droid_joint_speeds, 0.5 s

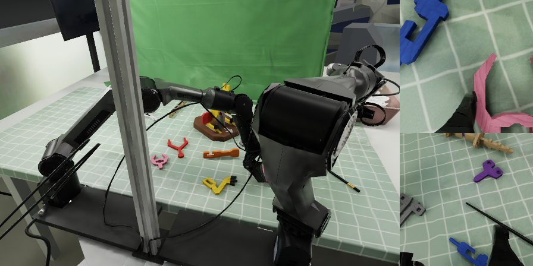R joints -27 57 -42 28 39 -31, 276 -364 211, 71 -4 -70, -15 -98 -10, 34. L joints -58 140 -118 -25 54 56, 229 -223 23, -14 -48 -87, -96 27 0, 65. Camera -390 -207 531, 81 25 -54, 29 -96 0

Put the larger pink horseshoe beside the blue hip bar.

[-0.02, -0.03, 0.00, 0.01, 0.00, -0.13, 0.67, 0.00, 0.00, 0.00, 0.00, 0.00, 0.00, 0.75]
